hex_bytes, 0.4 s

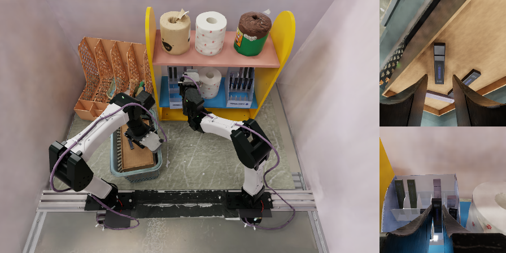R 7 685 660, -7 -14 99, 100 2 8, 13. L -186 783 401, 14 99 -9, -62 2 -78, 35. Camera 951, 3 86 51, 100 -3 0

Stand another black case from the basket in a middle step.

8067FE804800800800FFF7FE7F78058008008009C5
